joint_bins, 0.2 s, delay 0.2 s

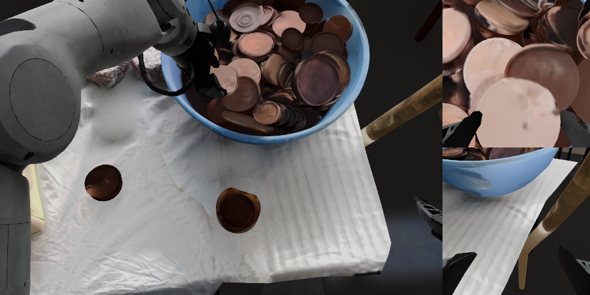R joints -125 -79 152 -121 -1 28 82, 251 -400 161, 73 32 -60, 39 -92 -2, 82. L joints 165 95 -114 -52 -102 9 -47, 537 -56 142, 3 -42 -91, -100 -8 0, 75. Camera 98 -4 812, 39 -5 -92, -13 -99 0

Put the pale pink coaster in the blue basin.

128 128 128 128 128 128 128 255 130 128 128 129 128 127 129 172
